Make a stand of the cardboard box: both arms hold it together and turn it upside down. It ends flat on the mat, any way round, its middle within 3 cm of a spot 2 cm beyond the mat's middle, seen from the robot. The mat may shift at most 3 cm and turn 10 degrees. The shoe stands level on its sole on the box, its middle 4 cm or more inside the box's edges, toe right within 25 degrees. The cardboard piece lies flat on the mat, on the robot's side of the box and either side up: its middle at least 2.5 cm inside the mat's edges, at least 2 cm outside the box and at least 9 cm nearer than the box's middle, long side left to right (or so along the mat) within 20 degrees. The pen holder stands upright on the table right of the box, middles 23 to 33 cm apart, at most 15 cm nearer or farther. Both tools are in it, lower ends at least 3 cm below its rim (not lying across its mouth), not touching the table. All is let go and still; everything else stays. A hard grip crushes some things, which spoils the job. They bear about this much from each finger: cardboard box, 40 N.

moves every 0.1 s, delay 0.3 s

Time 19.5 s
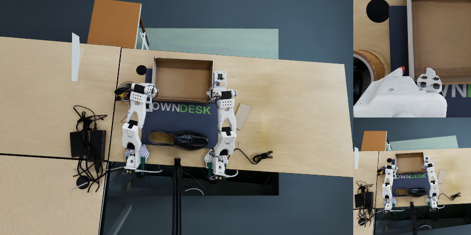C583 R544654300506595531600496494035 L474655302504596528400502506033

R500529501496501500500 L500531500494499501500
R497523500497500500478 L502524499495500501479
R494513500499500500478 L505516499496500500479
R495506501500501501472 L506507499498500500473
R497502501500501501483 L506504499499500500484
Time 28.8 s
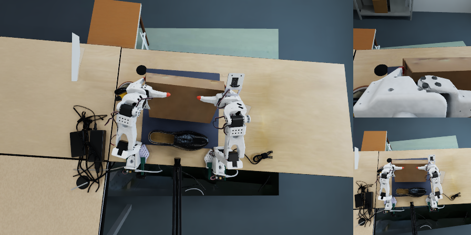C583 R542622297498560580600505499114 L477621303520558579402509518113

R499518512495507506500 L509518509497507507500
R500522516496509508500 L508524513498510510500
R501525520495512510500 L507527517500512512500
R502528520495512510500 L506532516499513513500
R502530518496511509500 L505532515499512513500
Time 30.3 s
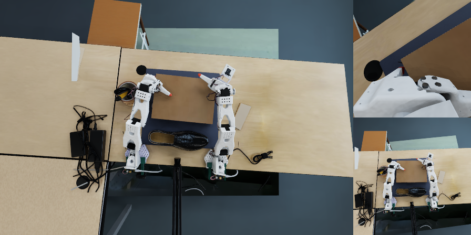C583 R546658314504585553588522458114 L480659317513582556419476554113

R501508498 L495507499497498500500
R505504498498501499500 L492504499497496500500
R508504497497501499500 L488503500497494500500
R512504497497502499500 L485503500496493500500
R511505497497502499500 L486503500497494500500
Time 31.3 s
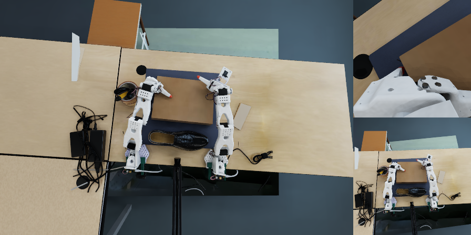C583 R546664314505587548588519457114 L480666316512586550419479555113

R504502498 L492502500498497500500
R502501498 L496500501
L498498502
hold
R500498501
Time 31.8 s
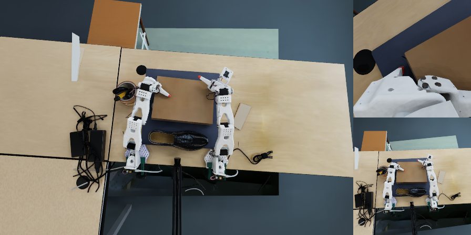C583 R548665314505588547588518456114 L478666317510586549417480553113

hold
hold
hold
hold
hold
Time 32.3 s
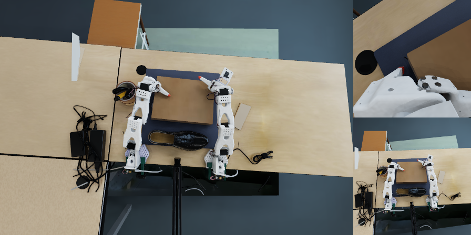C583 R548665313506589546588518455114 L478666317510586550417479552113

hold
R500489498 L500490498501500500500
R499478495501500500500 L500480497502500499500
R501463491504500499500 L502469497505496496500
R504456487505499498500 L503460496507492492500
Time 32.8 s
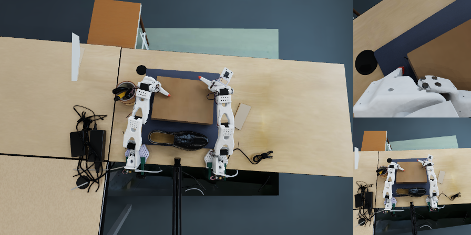C583 R548665313506589545588517455114 L477666317510587549417480552113

R513455478502496494487 L503471497503479485500
R522457470500495491487 L502484498498468479500
R520468472501496492467 L501492498496464477500
R515481475501495492474 L500492499496461475500
R513489476501495492460 L501492499496461475486
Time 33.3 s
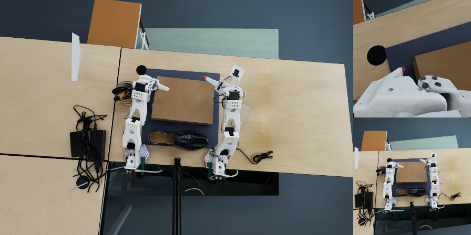C583 R552644305509585551591514460107 L476653315510584554404494527113

R512489477503496493471 L501492499496462475486
R512495475502496492460 L501492499496462475478
R512499473501495490473 L501492499497461475486
R508507480501496493484 L501492499497462475477
R504512488501498496500 L500491499497462474483
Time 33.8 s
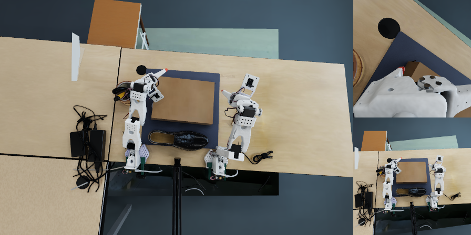C583 R561634292517582555595501469052 L474650315509585553421538452099

R501509494 L501494498496462474475
R501503498 L501494499496462474483
L501494499496462473476
L501494499496463473484
L501492499498463473479
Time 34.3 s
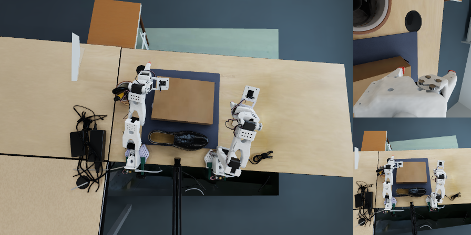C583 R564637284522579557596492474030 L472646315510583555501555417064

L501493499498463472486
L501494499497463472486
L500495500497464472492
L501498499497473479500
L502497500499481484500
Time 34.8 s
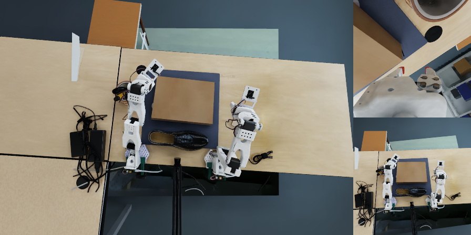C583 R564637284522579557596492474030 L471644314512581558581526447032

L503498499500490492500
L503498500
L503498500
L503500499
L503500500
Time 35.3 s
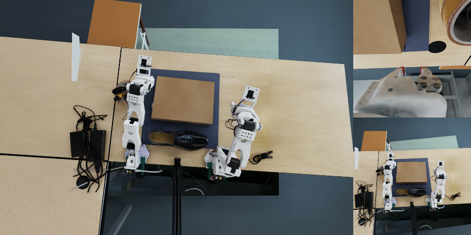C583 R564637284522579557596492474030 L471643313513579560598497483026

L503500499
L503500499
L502499500
hold
L496500497499499500500
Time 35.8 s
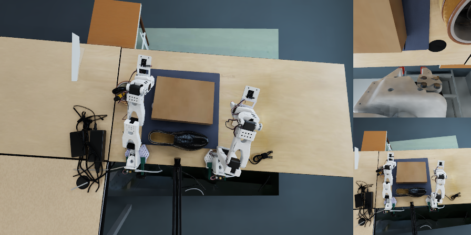C583 R564637284522579557596492474030 L471643313513579560599497483026

L490502494497497501500
L480504488489494502500
L479501492493493502500
L484501492501495500500
L490503491504497500500
L485504489505496500500
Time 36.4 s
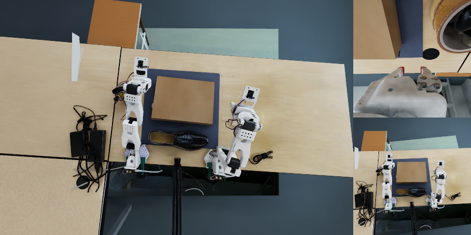C583 R564637284522579557596492474030 L466644310508584554599498488026

L478513480501493500500
L473520476497491501500
L481516482496494501500
L494515493
L499515500
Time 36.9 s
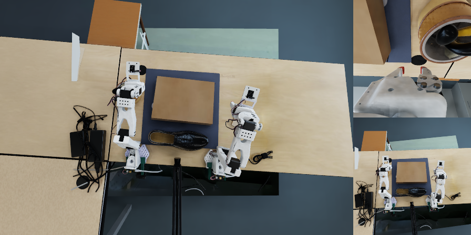C583 R564637284522579557596492474030 L458647305503585553600498497026

L499516499
L499507499
L500506499
L500507500
L499508499
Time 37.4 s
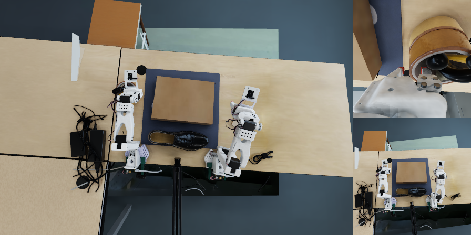C583 R564637284522579557596492474030 L455655302501587550600498501026

L497506498499499500486
L494503498499498500486
L492501500500497500478
L492500500501497500485
L496500500501499500491
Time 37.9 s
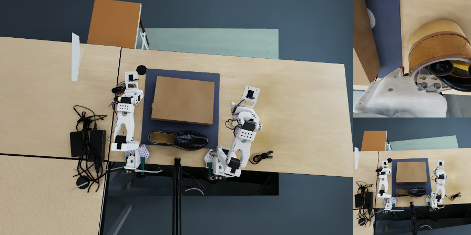C583 R564637284522579557596492474030 L455658301501586550600498502018

L497500499500499500491
L497500500500499500491
L497500500
L497500500
L497500500
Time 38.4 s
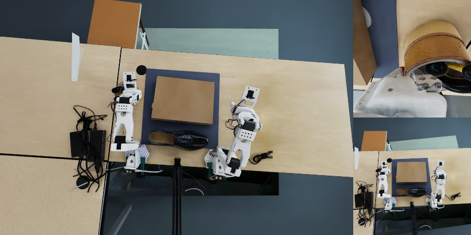C583 R564637284522579557596492474030 L453658301500586550600498504009

L497500500
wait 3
L500491500
L500482500
L500466502
L502450505505501500491
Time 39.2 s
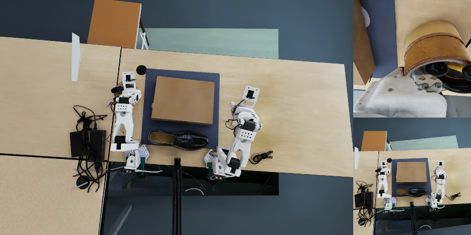C583 R564637284522579557596492474030 L453658301499587550600498505009

L504447508510501500491
L504454505508502500491
L516464503509507500491
L528467502513512499491
L541476497511517499491
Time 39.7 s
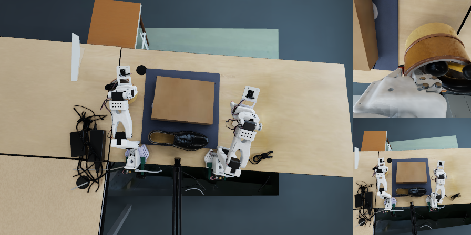C583 R564637284522579557596492474030 L452644300498590544600498507009

L547485494508520499491
L547488490506520499491
L546488487506520498491
L546487484507521498491
L545487482507521497491
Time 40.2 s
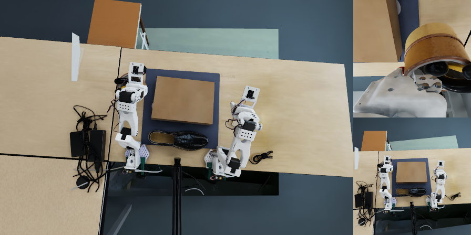C583 R564637284522579557596492474030 L467637299510587549599498484009

L543487479507520496491
L541487477507520496491
L541486474507521496491
L541487473507521495491
L540488476507519494491
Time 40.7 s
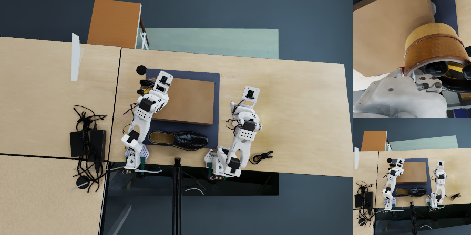C583 R564637284522579557596492474030 L489637291526586543588497452009

L540492480507518493491
L527499487504512496491
L515504492501507500491
L507510496499504503491
L504513497498503504491
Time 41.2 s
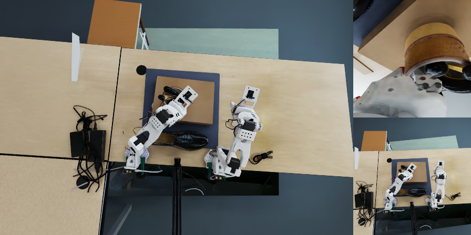C583 R564637284522579557596492474030 L509638281541584535569497428009

L504508498
L504506498502502499491
L503503497
L503502497
L503501497501503500516
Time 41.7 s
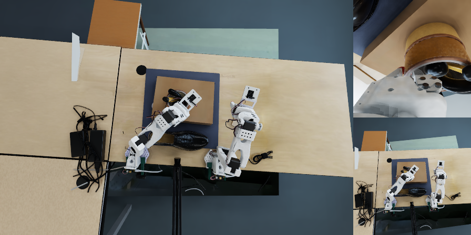C583 R564637284522579557596492474030 L510644280538587531567497426009

L503501497500502500516
L503501497500502501513
L502500497
L502499498
L502500498
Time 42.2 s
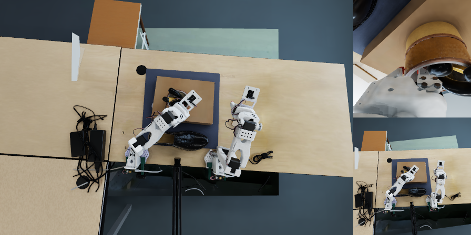C583 R564637284522579557596492474030 L511644280540586532567497425022

hold
hold
hold
hold
hold
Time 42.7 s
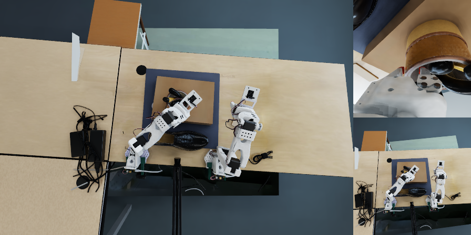C583 R564637284522579557596492474030 L511643280541585533566497425024

L501495499500501500500
L502491497
L502476498506501493500
L502463500510501487500
R489495507500495500500 L499469494514514496500
R478491513500490501500 L498482487517526507500
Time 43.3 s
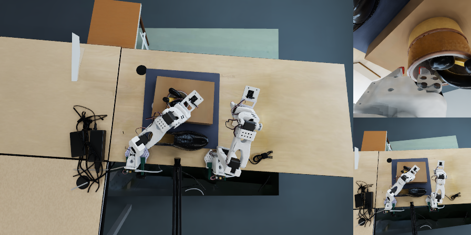C583 R564637284522579557596492474030 L512641279542585532565497424024

R459491519500483502500 L496493482517533514500
R447492522500478502500 L494499479518538519500
R442493518500477503500 L493502479518540520500
R439496513500478503500 L492503480518540519500
R440498506500479504500 L491504480518541518500
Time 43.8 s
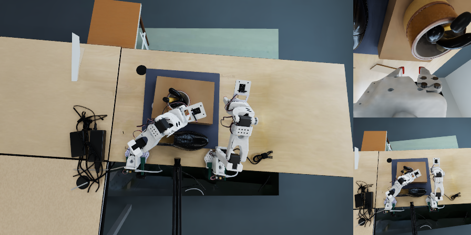C583 R552632290510577563599493492030 L512630274550579535525526407024

R442501501499481503500 L491505480518542517500
R456503498499485502500 L491507480517542516500
R469505497499490501500 L490507481516542516500
R484504498499495501500 L489506482517542514500
R494504498 L489507482517543513500
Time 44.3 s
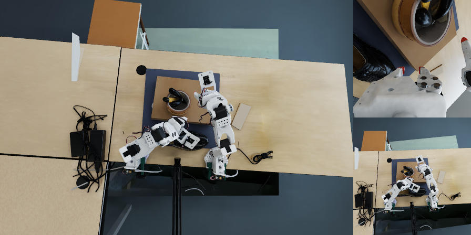C583 R523630294482576563596498530030 L509632263545586526441550436024

R498502499 L488508483516543512500
R498502499 L488508484516544511500
R498501499 L488508485516545510500
R498501499 L488508485515545511505
R498500499 L487510485515545510505
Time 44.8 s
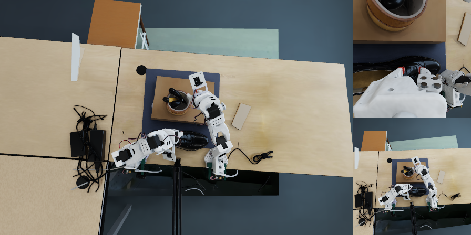C583 R517631293478576561593499536030 L505636253539590519409535520024

R498501499 L486511486514545509500
L486514487512545512500
L486518488510544514500
L489516490507535509500
L491512493505525504500
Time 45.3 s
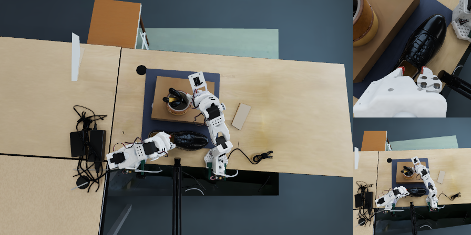C583 R517631293477576561593499536030 L499641244534593513458503591028

L495507497503513502500
hold
hold
hold
R495502500500499500500 L500505500500499501500
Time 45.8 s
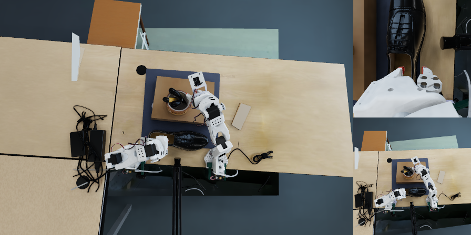C583 R517631293477576561593499536030 L494647240525597507506491599028

R490503500501497501500 L501510499499499503500
R493509500500498500500 L501517499499499504500
R498515500 L500521500499499504500
R500508499 L499514500499500503500
R500508499497500498500 L499512500
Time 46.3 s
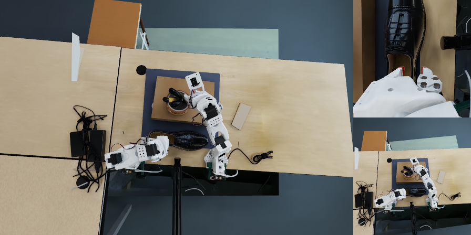C583 R514633293476577559592500538030 L494650240524597507507491599028

R499510500494500497500 L500515500
R500511500493500496500 L499514500
R500510500494500496500 L499508497499500501481
R500507500495500497500 L498504496499501501481
R500505500496500498500 L499502497500502500488
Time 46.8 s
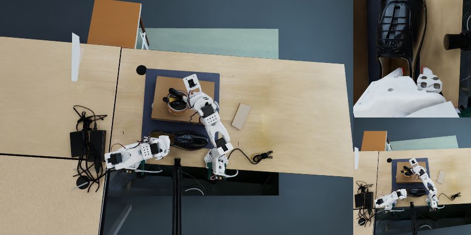C583 R514639293478582554592499539030 L495658240522597506507492599028

R497502499499499499483 L499501498500501500487
R495500498500498500483 L499500498500500500489
R494500497500497500475 L500499500500499500493
R495500498500498500483 L500499501500499500493
R498499500501499500490 L500499501500499499493
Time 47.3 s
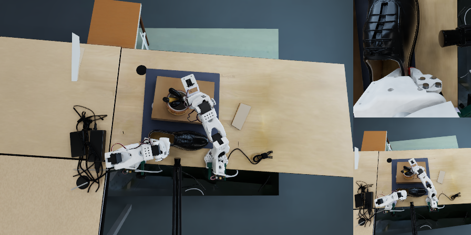C583 R513642292481586547592499540021 L494660238520598505513493599006

R501499501501500500490
R501499501501500500490
hold
hold
hold
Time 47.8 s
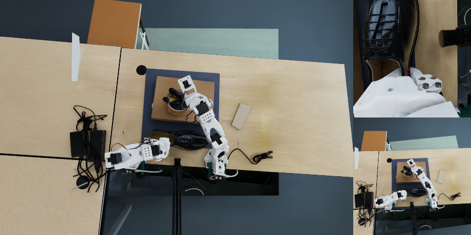C583 R511642291479586547591499542011 L494660238520598505513493599006

R501491501503500502490
R500483501506500504490
R500470501512500507490
R499457502519500510490
R511456507519505510490
R523459511518510509490
R538466515515516506490
R543471515513518505490
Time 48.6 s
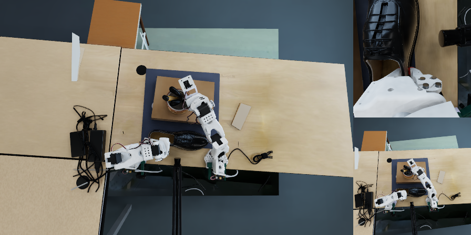C583 R512638291477583550591499542010 L494660238520598505513493599006

R545477514511519504490
R545479513511519503490
R546481511511519502490
R547482510511519502490
R548484506510519501490 L500490500500500498494
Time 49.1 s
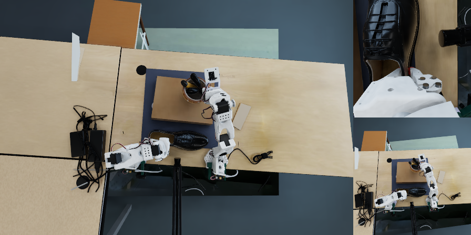C583 R532632299492578563599499514010 L494660238520598505513493599006

R548484505510519500490 L500480500501500496493
R549487502508519500490 L504463500502500490494
R550489501508519500490 L508449501503500483494
R549498502506518500490 L512451504506500476494
R546505505506516500490 L510461505506500476494
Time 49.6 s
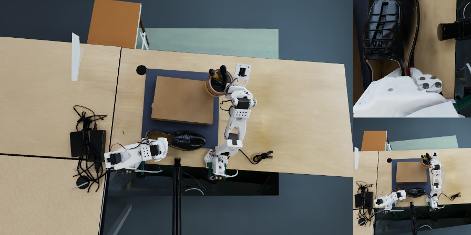C583 R556632303513576564598500480010 L491657237514599504512495599006

R538511507505512500490 L515473522508498486494
R531516507502509500490 L522478538510497493494
R520520506499506501490 L520485548510496498494
R512516504499503501490 L516489549511497499494
R506511504500501501490 L510490551511496498494
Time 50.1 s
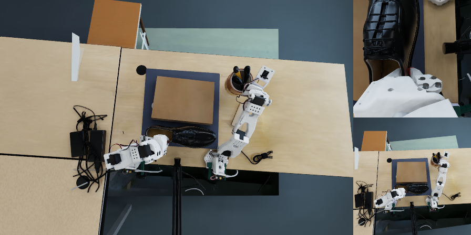C583 R579642305528579555589500454010 L496641244535593513506483598006

R504517503497501502490 L505490551512497497494
R504512503499501501490 L501496541509498499494
R502507503500501500491 L500503532506499501494
R502504503 L503511517500501503494
R502502502 L505514506497501504494
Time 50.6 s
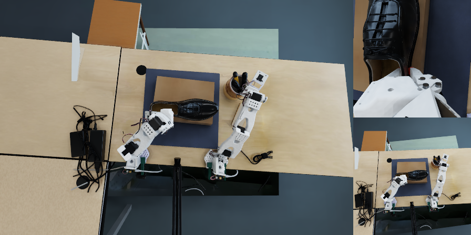C583 R583656305526586543587499450009 L499641270527593526500473596006

R501501500500501500516 L506509502498501502494
R501500501501501500516 L505509502499501501493
R501501500501500500513 L504506501
L504504501
R500498501 L504504501500502500523
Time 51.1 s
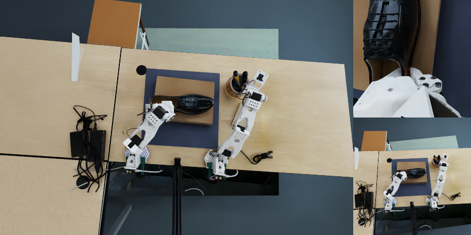C583 R583656306526586545587499450016 L498647276519596523501477597006

R500498501 L504504500500502500523
L503504498499502501518
L503504497
L502502497
L502502497
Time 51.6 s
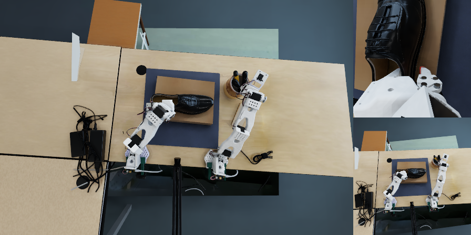C583 R583656307527585545587499450024 L499647278521594526499474597026

L502502498
L502501498
L502501498
L501501499
hold
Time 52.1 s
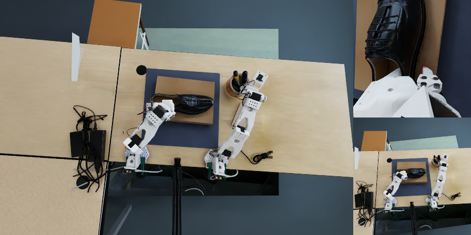C583 R583657306526586544587499450024 L499647278521594526499474597029

hold
hold
R502496499501501500500 L501498503501499499500
R503494498 L501495507502498498500
R503477499506501497500 L500474506509498491500
R503462499511501495500 L499453506518498483500
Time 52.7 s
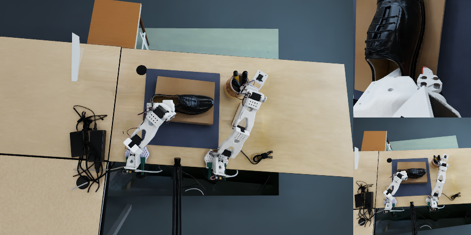C583 R583657306526586545587499450024 L499647278521594525500474597029

R505468488504502496500 L481457510515484483500
R508482478495502499500 L463469514507471486500
R510502464482502503516 L447489514496459490500
R510516454473502508516 L440502511491453492500
R507520459475502509523 L439510503489451493500
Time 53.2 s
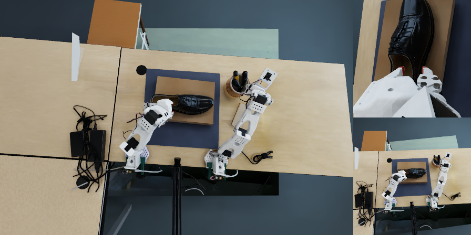C583 R585645304531581550585500448024 L497634279533585541487461591029

R504520468481500509515 L442511497490451492500
R501523467484500508521 L446511491498452490500
R500527464486500508515 L449511486506452488500
R499526471490500506510 L461508486507461490500
R498523479493499505500 L472505489506471493500
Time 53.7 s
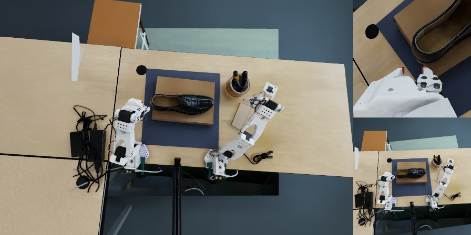C583 R588653285521597516586490449053 L469638281508590544419480555029

R499512489496499502500 L483500495505483496500
R501503496 L492498499503493499500
L495497500503495499500
L495497500503495499500
L495496500503496500500
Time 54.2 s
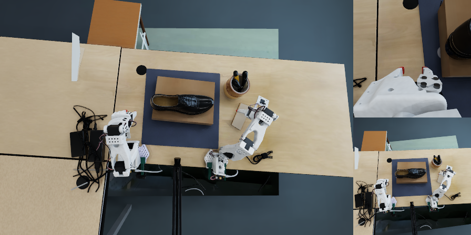C583 R588663274512599502587490452065 L455642276495587550401489510029

L495497501503496500500
L496498501502497500500
L498499500
hold
hold
